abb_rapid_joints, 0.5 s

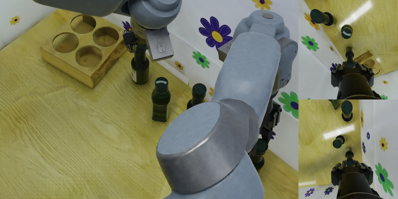R joints 45 75 -108 52 40 -34 -71, 620 -247 129, -5 -25 -97, 99 -17 -1, 32. L joints -43 -83 97 -59 -14 20 72, 639 119 129, 19 33 -93, -87 50 0, 32. Camera 123 -395 1065, 39 36 -85, 68 -73 0
T_ROB_R: MoveAbsJ [44.7,74.9,-108.0,51.8,39.5,-34.2,-70.7], vmax, fine, tool0;
T_ROB_R: g_MoveTo 31.8;
T_ROB_L: MoveAbsJ [-42.8,-83.5,97.1,-59.3,-13.7,20.4,72.4], vmax, fine, tool0;
T_ROB_L: g_MoveTo 32.0;

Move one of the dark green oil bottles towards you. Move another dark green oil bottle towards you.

T_ROB_R: MoveAbsJ [49.0,74.9,-111.4,55.7,40.3,-27.8,-69.7], vmax, fine, tool0;
T_ROB_R: g_MoveTo 0.0;
T_ROB_L: MoveAbsJ [-46.1,-80.9,97.0,-64.4,-12.1,15.0,70.8], vmax, fine, tool0;
T_ROB_L: g_MoveTo 0.0;
